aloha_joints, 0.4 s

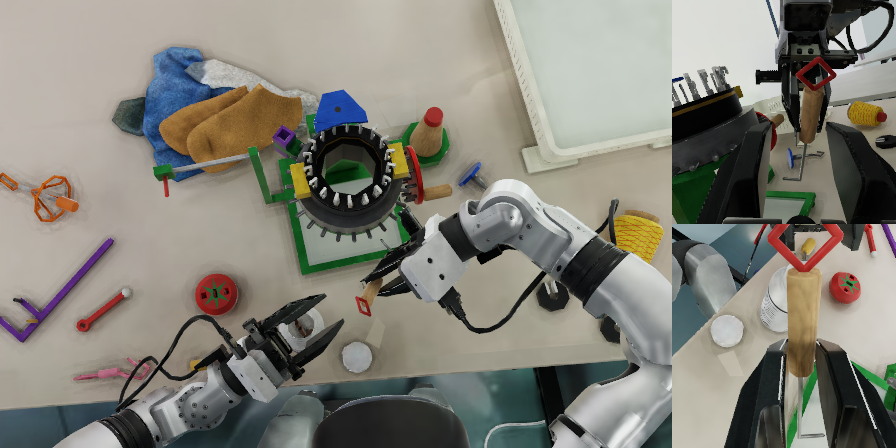R joints -95 -66 91 0 54 -21 63, 228 -15 158, -30 74 -60, 76 57 32, 14. L joints -13 77 -56 -29 -18 -46 17, 194 46 169, 50 -83 26, -77 -56 -32, 31. Camera 90 39 927, 26 -1 -96, -4 -100 0
[-0.230, 1.343, -0.969, -0.505, -0.308, -0.808, 0.299, 0.38, -1.656, -1.143, 1.584, -0.005, 0.943, -0.372, 1.092, 0.17]

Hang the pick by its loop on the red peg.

[-0.212, 1.308, -0.972, -0.564, -0.249, -0.721, 0.351, 0.40, -1.656, -1.142, 1.583, -0.004, 0.943, -0.372, 1.088, 0.00]
